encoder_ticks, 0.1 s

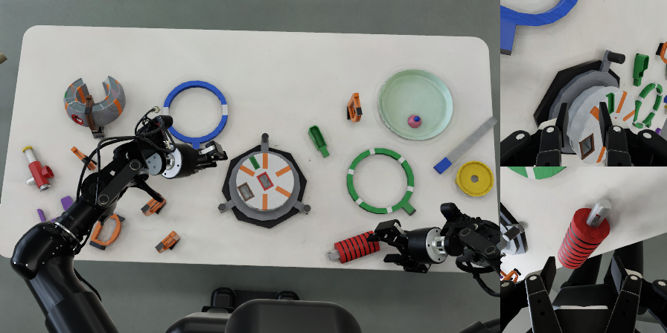R joints 80 -57 -46 90 -8 34 0, 240 -261 81, -1 54 -84, -64 -65 -42, 66. L joints -50 30 -27 -71 25 -29 38, 421 120 111, 23 -56 -79, 34 -72 61, 34. Camera 140 29 1358, 21 1 -98, 5 -100 0
2960,1398,1523,3077,1959,2430,2045,66,1480,2389,1745,1238,2328,1714,2483,34

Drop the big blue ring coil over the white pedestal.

2927,1377,1546,3090,2057,2409,2008,67,1437,2356,1792,1231,2368,1738,2542,33
